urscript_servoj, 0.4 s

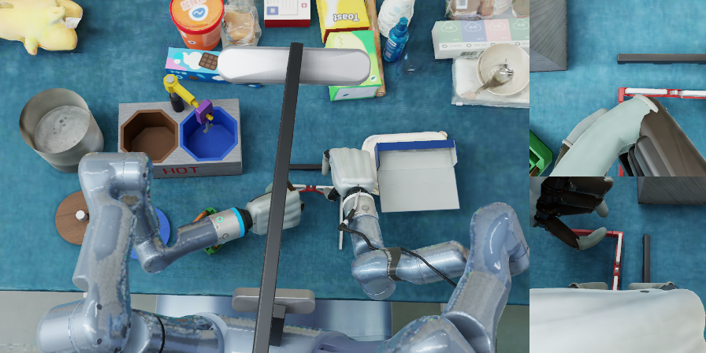R joints 49 -99 17 -110 -23 82 -54, 363 -90 62, -7 49 -87, 99 15 1, 27, tips -14 102 116, -28 127 135, -31 81 85, -49 78 81, -63 79 64. L joints -83 -104 26 -94 59 81 76, 326 7 48, 41 3 -91, 9 -100 1, 20, tips 15 100 115, 35 121 134, 29 80 71, 47 78 67, 63 84 55. Camera -44 -4 1356, 30 3 -95, 10 -99 0
servoj([0.8494, -1.7231, 0.3024, -1.9268, -0.3959, 1.4395, -0.9478]) # right
rq_move(185) # right
set_thumb([-0.014, 0.102, 0.116]) # right
set_index([-0.028, 0.127, 0.135]) # right
set_middle([-0.031, 0.081, 0.085]) # right
set_ring([-0.049, 0.078, 0.081]) # right
set_little([-0.063, 0.079, 0.064]) # right
servoj([-1.4468, -1.8230, 0.4569, -1.6423, 1.0211, 1.4105, 1.3260]) # left
rq_move(201) # left
set_thumb([0.015, 0.100, 0.115]) # left
set_index([0.035, 0.121, 0.134]) # left
set_middle([0.029, 0.080, 0.071]) # left
set_ring([0.047, 0.078, 0.067]) # left
set_little([0.063, 0.084, 0.055]) # left

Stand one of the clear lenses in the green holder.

servoj([0.8391, -1.7171, 0.2927, -1.9404, -0.4069, 1.4467, -0.9468]) # right
rq_move(186) # right
servoj([-1.5542, -1.4750, 0.4570, -1.8711, 1.0799, 1.2271, 0.8716]) # left
rq_move(185) # left
set_thumb([0.015, 0.100, 0.114]) # left
set_index([0.035, 0.120, 0.133]) # left
